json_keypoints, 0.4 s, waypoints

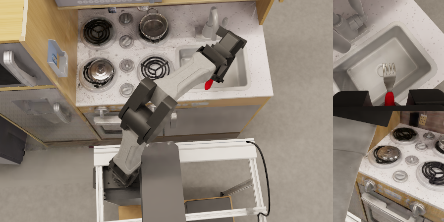R 305 -304 79, 40 -24 -88, -57 -82 -3, 14. Camera -141 -126 1128, 30 -2 -95, -6 -100 0
{"arm": {"points": [257.5, -274.6, 185.3, 315.1, -289.9, 79.7, 295.6, -318.0, 78.7]}}

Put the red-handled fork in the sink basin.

{"arm": {"points": [300.5, -369.8, 143.5, 341.9, -374.3, 30.5, 334.7, -393.0, 30.4]}}
